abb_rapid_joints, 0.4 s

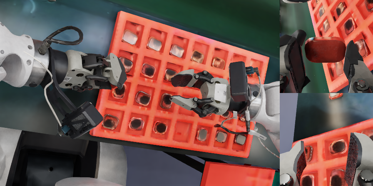R joints -61 -31 34 -99 -26 -52 13, 285 -76 143, -6 96 -27, 91 -6 -40, 40. L joints 22 -32 22 -103 102 12 32, 274 59 140, 5 -96 -29, -54 22 -81, 35. Camera 254 252 709, 1 -41 -91, 22 -89 40
T_ROB_R: MoveAbsJ [-60.6,-30.8,33.8,-99.0,-25.8,-51.5,13.0], vmax, fine, tool0;
T_ROB_R: g_MoveTo 39.9;
T_ROB_L: MoveAbsJ [21.6,-31.8,22.1,-103.0,102.2,12.4,32.3], vmax, fine, tool0;
T_ROB_L: g_MoveTo 35.3;

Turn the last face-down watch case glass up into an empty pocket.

T_ROB_R: MoveAbsJ [-65.0,-40.5,33.4,-91.0,-30.6,-55.0,-1.0], vmax, fine, tool0;
T_ROB_R: g_MoveTo 40.0;
T_ROB_L: MoveAbsJ [30.8,-42.4,17.1,-88.2,97.3,25.4,46.5], vmax, fine, tool0;
T_ROB_L: g_MoveTo 22.3;
